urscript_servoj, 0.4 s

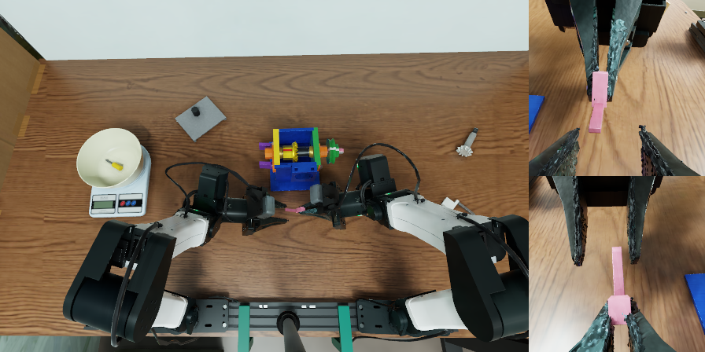R joints 15 97 35 -2 -64 -60, 239 -34 82, -3 92 -39, 100 2 -2, 9. L joints -17 95 27 20 66 43, 230 23 86, 0 -95 -31, -100 -3 7, 30. Camera 68 33 799, 34 4 -94, 0 -100 -4
servoj([0.2645, 1.6909, 0.6053, -0.0373, -1.1171, -1.0514]) # right
rq_move(230) # right
servoj([-0.2897, 1.6657, 0.4629, 0.3463, 1.1570, 0.7435]) # left
rq_move(172) # left

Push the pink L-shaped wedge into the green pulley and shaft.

servoj([0.1521, 1.6552, 0.6787, -0.3907, -1.1282, -1.3247]) # right
rq_move(255) # right
servoj([-0.0788, 1.5811, 0.6206, -0.3327, 1.2714, 1.2898]) # left
